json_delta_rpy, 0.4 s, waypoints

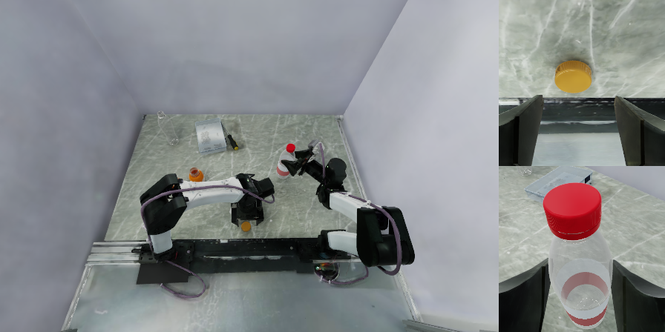R 333 -178 174, 72 69 -2, 69 -72 -1, 53. L 105 -6 47, 0 -3 -100, 4 -100 3, 69. Camera -124 8 855, 52 -3 -85, -2 -100 2

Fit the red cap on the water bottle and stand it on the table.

{"right": {"position": {"x": 1.5, "y": -7.7, "z": -11.9}, "rotation": {"roll": 0.5, "pitch": 2.1, "yaw": -2.5}, "grip": 0.41}, "left": {"position": {"x": -5.1, "y": 6.5, "z": -7.9}, "rotation": {"roll": 1.5, "pitch": 1.0, "yaw": -0.5}, "grip": 0.79}}
